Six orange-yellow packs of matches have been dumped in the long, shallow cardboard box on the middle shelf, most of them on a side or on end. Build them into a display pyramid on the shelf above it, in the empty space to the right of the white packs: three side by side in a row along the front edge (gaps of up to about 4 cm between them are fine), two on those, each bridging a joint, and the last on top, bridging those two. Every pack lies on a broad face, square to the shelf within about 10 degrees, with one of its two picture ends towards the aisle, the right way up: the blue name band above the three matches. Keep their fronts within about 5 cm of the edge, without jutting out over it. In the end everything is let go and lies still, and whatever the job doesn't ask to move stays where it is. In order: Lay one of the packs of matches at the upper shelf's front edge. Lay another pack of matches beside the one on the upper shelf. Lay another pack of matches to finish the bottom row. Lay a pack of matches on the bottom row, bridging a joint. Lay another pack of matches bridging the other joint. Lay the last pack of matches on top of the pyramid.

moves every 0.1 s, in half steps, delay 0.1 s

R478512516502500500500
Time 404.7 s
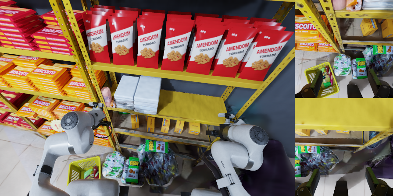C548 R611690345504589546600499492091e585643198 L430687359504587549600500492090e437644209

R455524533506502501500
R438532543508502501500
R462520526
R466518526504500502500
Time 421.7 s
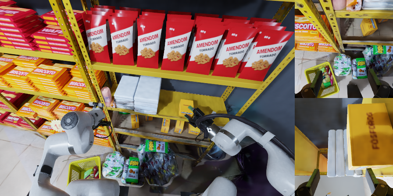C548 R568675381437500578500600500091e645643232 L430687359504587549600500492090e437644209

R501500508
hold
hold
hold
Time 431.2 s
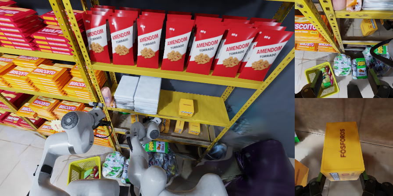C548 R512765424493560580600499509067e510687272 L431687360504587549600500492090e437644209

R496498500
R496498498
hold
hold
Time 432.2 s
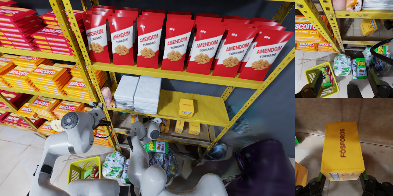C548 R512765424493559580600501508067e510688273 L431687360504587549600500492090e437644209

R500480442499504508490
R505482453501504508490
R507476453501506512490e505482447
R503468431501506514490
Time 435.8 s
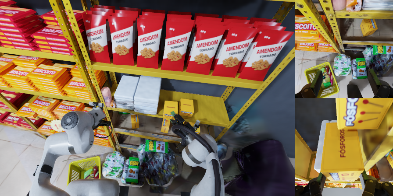C548 R544681374452502588503600500067e559640210 L431687360504587549600500492090e437644209

R504520516500498502490
R501514512
R501514510498500502490
R501516512
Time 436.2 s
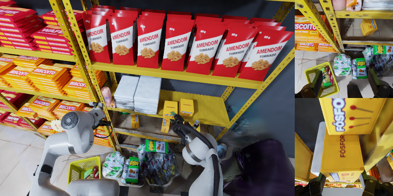C548 R544684377452500588501600501067e558637215 L431687360504587549600500492090e437644209

R499514510
R499510508
R500506504e507488511
R498504502e509490507
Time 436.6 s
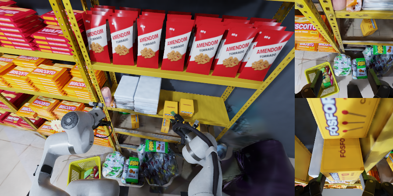C548 R545686378452500588500600500067e557635218 L431687360504587549600500492090e437644209

R498504502
R498504500
R498504500
hold
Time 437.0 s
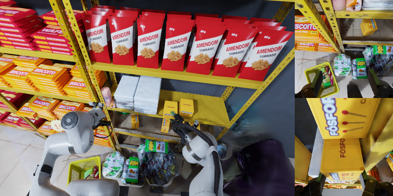C548 R545686379452500588501600500067e558634218 L431687360504587549600500492090e437644209

hold
hold
R500500500500498500524
R500500500500498500524
R500498500500500502524
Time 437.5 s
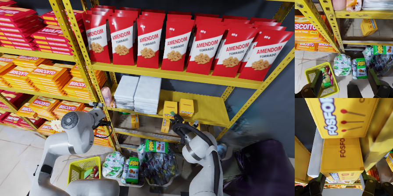C548 R544686379452500588501600500070e558634218 L431687360504587549600500492090e437644209

R502502500500500500517
R486500477500500500508
R471498455
R468474459e526532437
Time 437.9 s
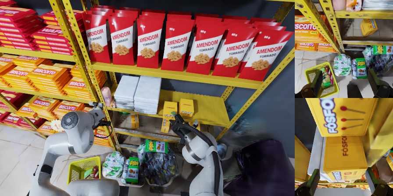C548 R543686377452500588501600500091e559635217 L431687360504587549600500492090e437644209

R478452482e522520460
R495448511
R501456514
R504478516
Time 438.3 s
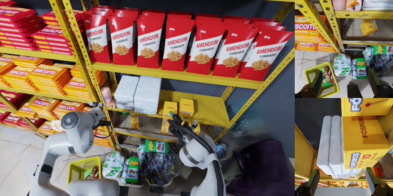C548 R539677374452500588500600500091e563639209 L431687360504587549600500492090e437644209

R504492520
R507504527
R505500534
R506500536
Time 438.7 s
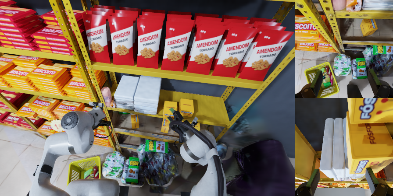C548 R540675378452500588500600500091e562636213 L431687360504587549600500492090e437644209

R503500532
R502500522e484492524
R502500516e486496518
R501502514
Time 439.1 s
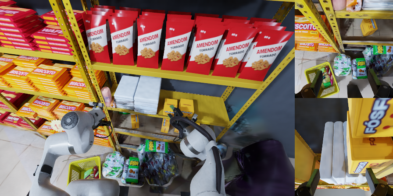C548 R540675383452500588500600500091e560633219 L431687360504587549600500492090e437644209

R504500516
R502502516
R501500514
R501500512
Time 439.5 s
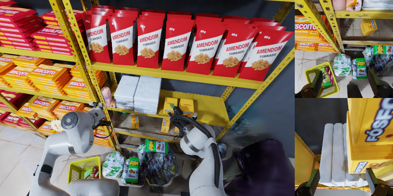C548 R541675386452500588500600500091e559632223 L431687360504587549600500492090e437644209

R501500512
R501500508
R500502504
hold
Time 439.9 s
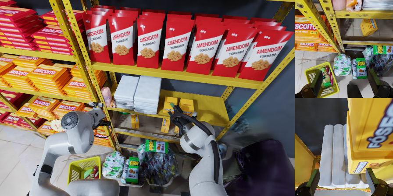C548 R541675388452500588500600500091e559630225 L431687360504587549600500492090e437644209

hold
R494522481497506486500
R486544461495510472500
R484534461496508478500
R487534469496508478500
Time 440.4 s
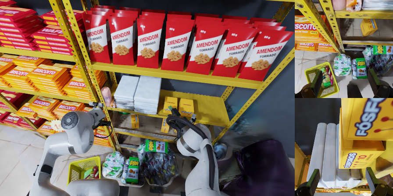C548 R539681383456508589512599497091e557634221 L431687360504587549600500492090e437644209

R496554478495510470500e465538475
R492540481496508478500e462540478
R492538485498506478500
R499556486495506470500
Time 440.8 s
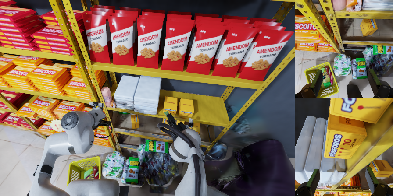C548 R537689378463518591530595494091e551641215 L431687360504587549600500492090e437644209

R495548490494504479500
R496542496496504480500e453544495
R502554498495504470500e441554496
R500554496494506477500
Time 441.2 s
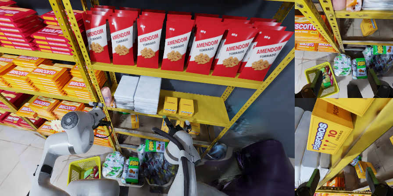C548 R537700376469528591547588489091e546645214 L431687360504587549600500492090e437644209

R496546500494504479500
R502554502493502473500e463534510
R504554504494502477500e457544508
R503552508496502476500
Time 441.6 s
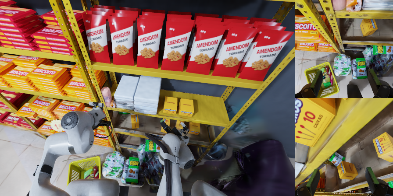C548 R537712376477537590562577484091e538653216 L431687360504587549600500492090e437644209

R500558504493500473500
R502552504492502479500
R505552512492502477500e464538520
R507560511491498471500e460548520
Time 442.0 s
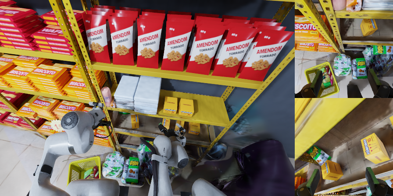C548 R538723377485545588575563481091e530660219 L431687360504587549600500492090e437644209

R507554507494500477500
R507550511492500479500
R509554513489498471500
R507546513490500479500e477512534
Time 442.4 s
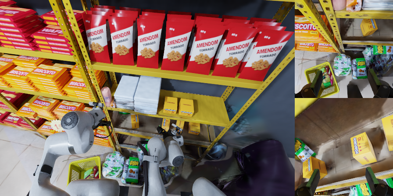C548 R539733378491551586584549479091e524666222 L431687360504587549600500492090e437644209

R510546521490500477500
R514548521487496471500
R510538515492500481500
R511526525492500483500
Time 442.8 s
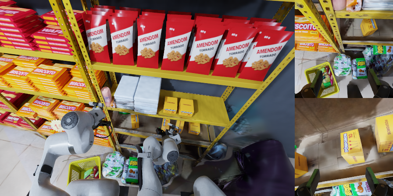C548 R542745382501560580593528477091e519668231 L431687360504587549600500492090e437644209

R512522523488496477500
R510528523486498479500
R513512529490500485500
R510504523493498489500
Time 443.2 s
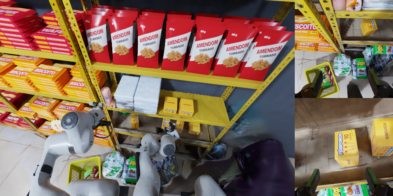C548 R544750387509566575597513477091e517666241 L431687360504587549600500492090e437644209

R506500517495498490500
R506500516495498492500
R506500516495500492500
R505500514495500492500
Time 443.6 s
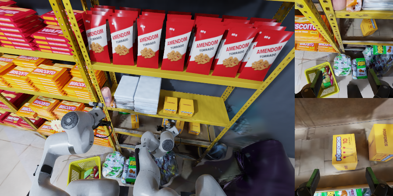C548 R545750390512568573598506479091e517664247 L431687360504587549600500492090e437644209

R505498514495500492500e502492518
R505500514495500494500
R505502506
hold
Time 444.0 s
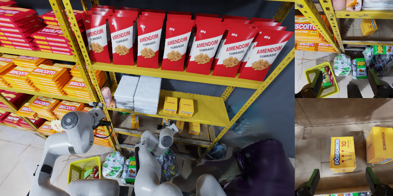C548 R547750393515570570598500479091e517662251 L431687360504587549600500492090e437644209

hold
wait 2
R504520522
R506536540
R511544549
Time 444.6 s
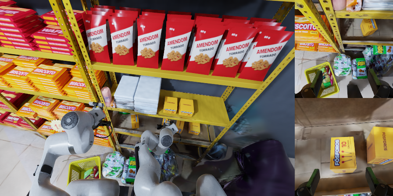C548 R547752395515570570598500479091e517663253 L431687360504587549600500492090e437644209

R507524529
R500512516
R499514514
R504520522
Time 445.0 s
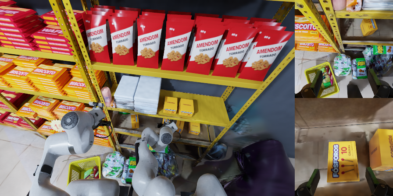C548 R548758401515570570598500479091e513671259 L431687360504587549600500492090e437644209

R506518521
R502512516e493524509
R501510510e494522505
R503512512
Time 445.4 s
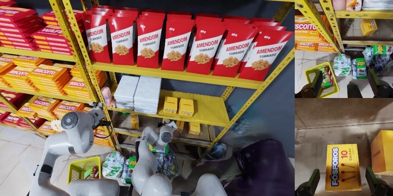C548 R549761404515570570598500479091e512675262 L431687360504587549600500492090e437644209

R503510512
R501510514
R503506510
R500504504
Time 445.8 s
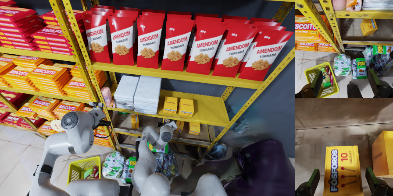C548 R550763406515570570598500479091e511678263 L431687360504587549600500492090e437644209

hold
hold
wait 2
R500500500500500500460
R500500500500500500460
